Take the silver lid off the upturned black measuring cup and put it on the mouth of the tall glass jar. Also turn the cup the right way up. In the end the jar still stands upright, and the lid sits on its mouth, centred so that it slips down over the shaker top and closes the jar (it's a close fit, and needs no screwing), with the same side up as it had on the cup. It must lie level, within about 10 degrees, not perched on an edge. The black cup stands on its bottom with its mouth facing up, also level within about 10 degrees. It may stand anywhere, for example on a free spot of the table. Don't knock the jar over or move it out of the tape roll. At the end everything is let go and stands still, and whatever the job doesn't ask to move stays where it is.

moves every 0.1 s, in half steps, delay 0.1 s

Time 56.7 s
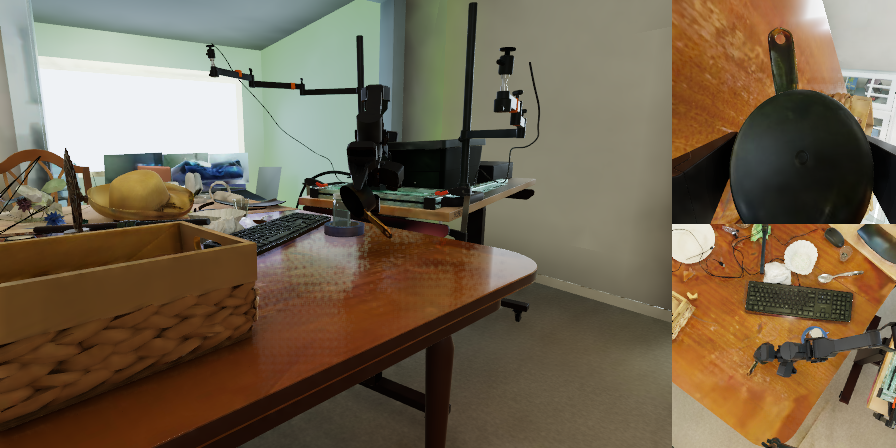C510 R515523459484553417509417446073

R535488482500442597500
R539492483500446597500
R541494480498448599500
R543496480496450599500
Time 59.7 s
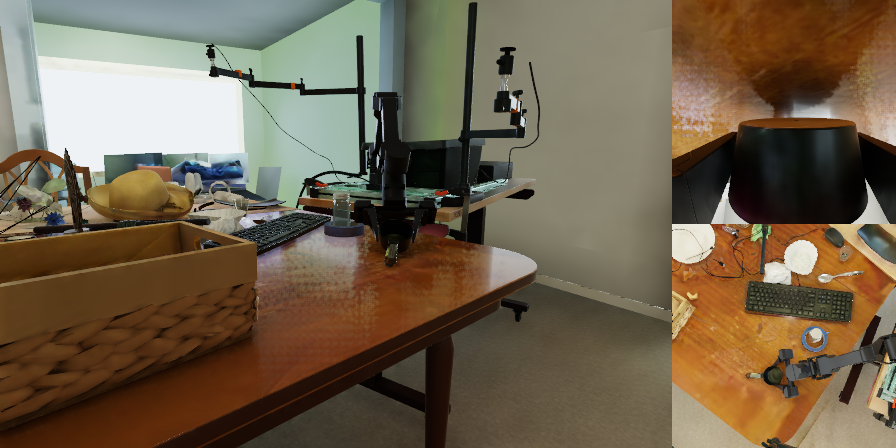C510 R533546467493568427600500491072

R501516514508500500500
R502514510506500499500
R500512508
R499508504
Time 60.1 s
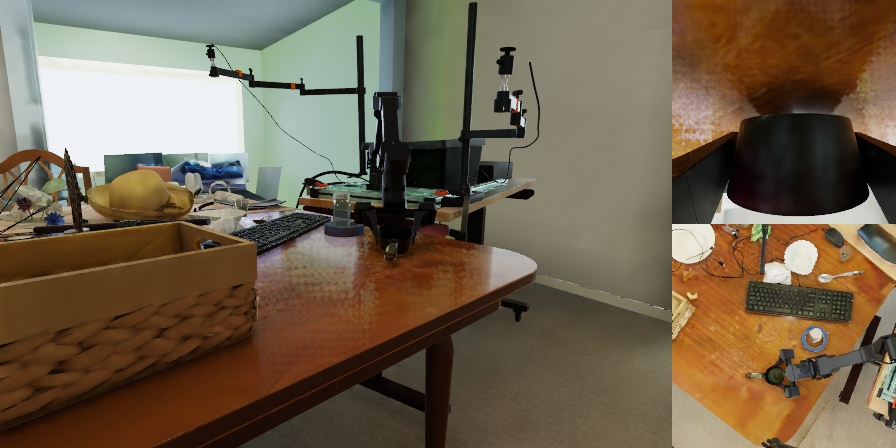C510 R533547468494570429600499491072

R501508504
R500504502
R501506504
R500506502
R500504502
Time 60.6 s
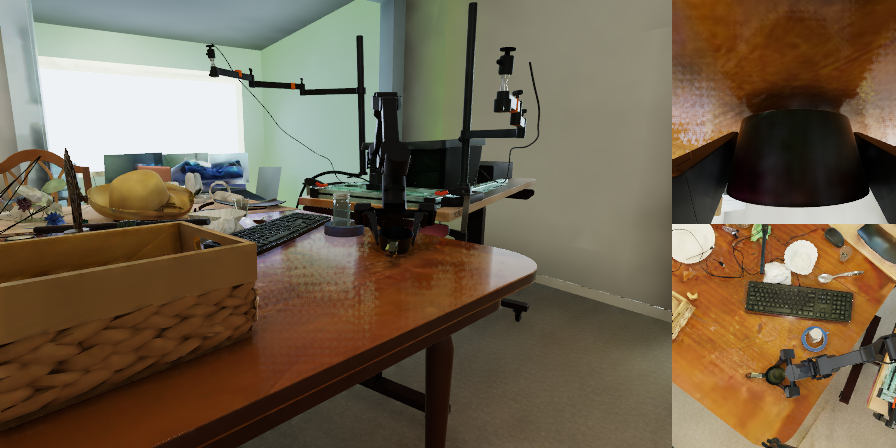C510 R534548469494570429600499491072

hold
hold
hold
R500500500500500502514
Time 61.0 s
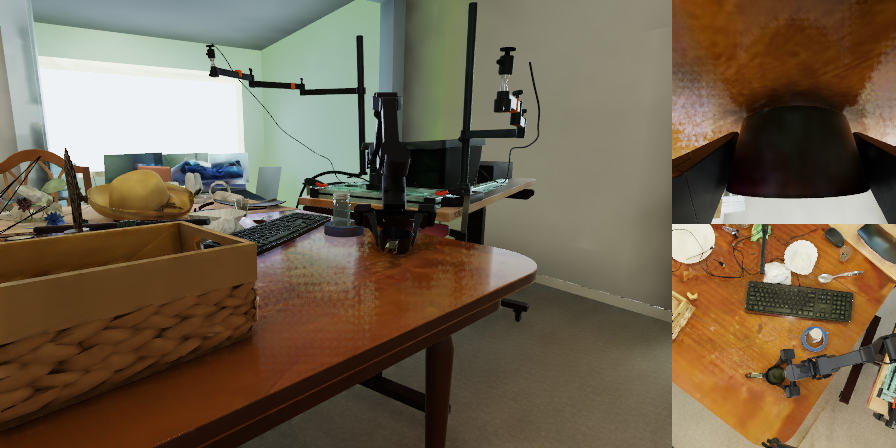C510 R534548469494571430600499491072

R500500500500500500514
R500500500500500500508
hold
hold
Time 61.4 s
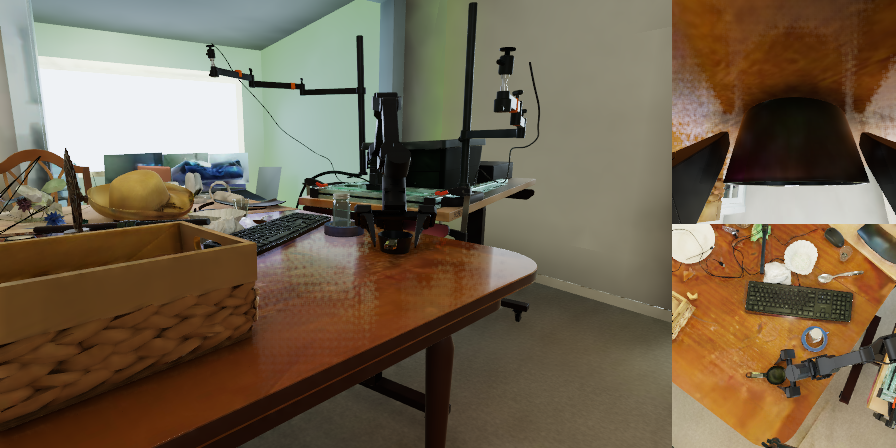C510 R534549469494571430600499491085

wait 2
R500488500
R498476500
R499450502
R501432504
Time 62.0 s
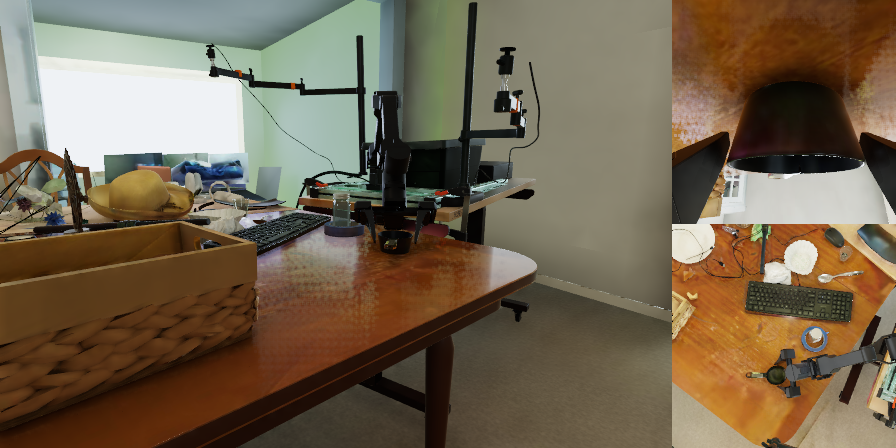C510 R533544469494571430600499491085

R501430506
R502434508
R502454508
R499472506
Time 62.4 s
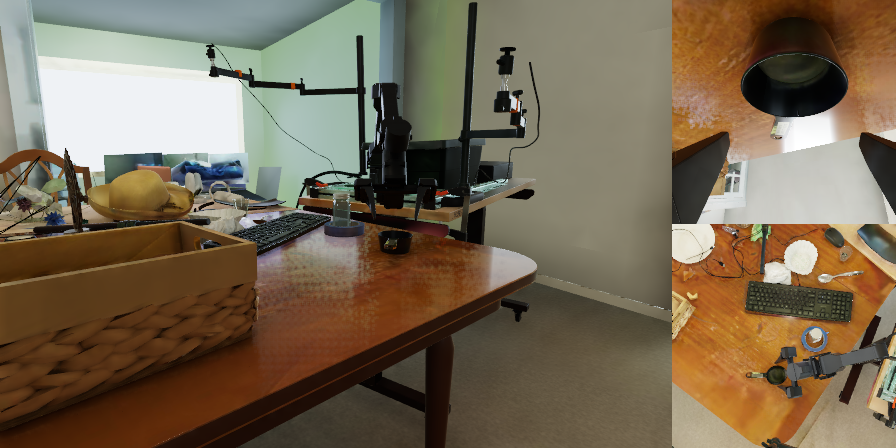C510 R534531470494571430600499491085

R500488502
R502496501
hold
hold
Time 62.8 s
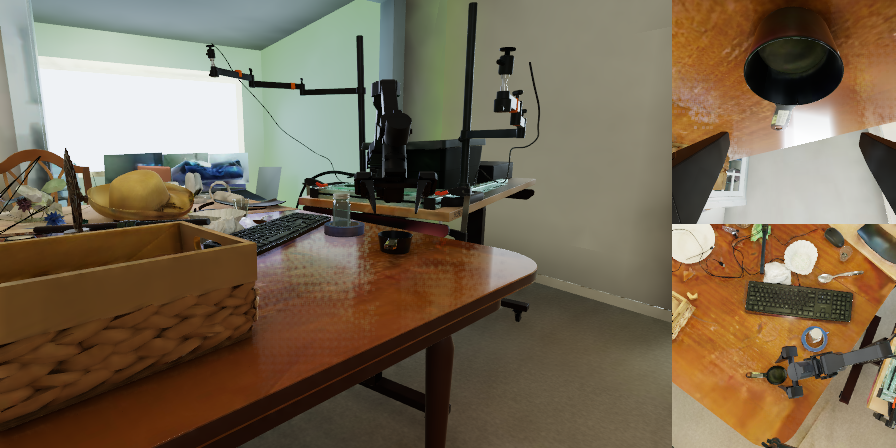C510 R534530471494571430600499491085

hold
hold
hold
hold
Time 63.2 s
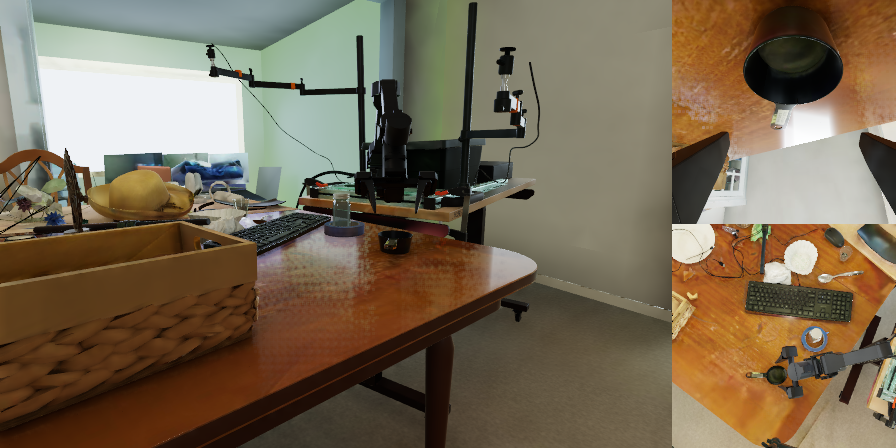C510 R534529471494571430600499491085

hold
hold
hold
hold
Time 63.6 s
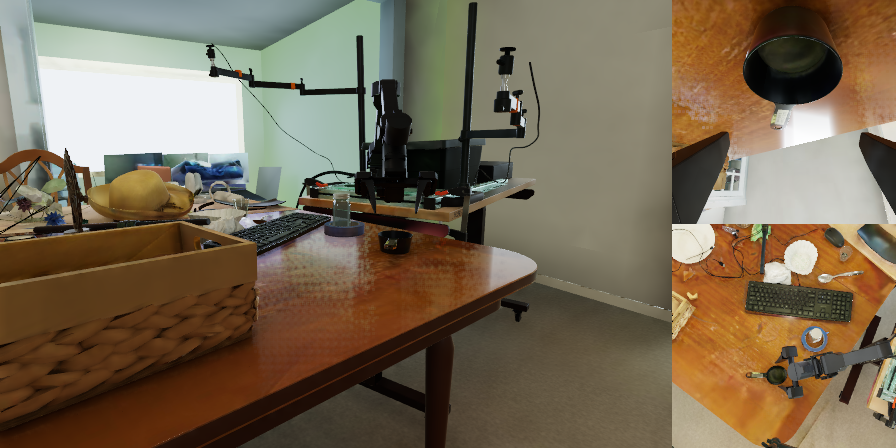C510 R534529471494571430600499491085

hold
hold
hold
hold
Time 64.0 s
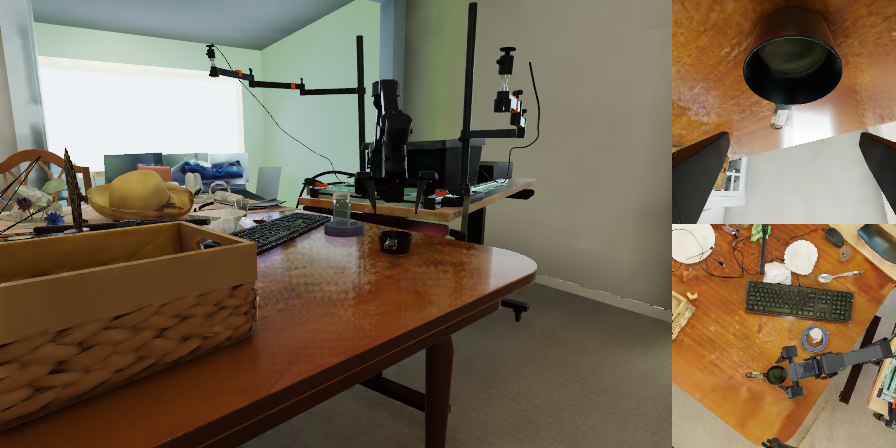C510 R534530471494571430600499491085

done
